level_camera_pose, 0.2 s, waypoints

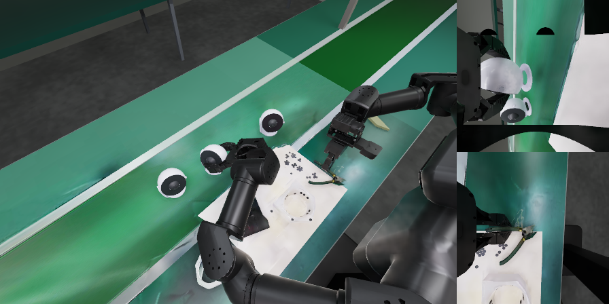R 431 782 397, 11 99 -12, -71 0 -70, 13. L -71 716 414, -74 57 35, -48 -9 -87, 92. Camera 807, 0 85 52, 100 0 0
R608695349511599488429500430013 L482679353426557535452491413092

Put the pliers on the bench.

R608698349511599488429500430000 L482679353426557535452491413050
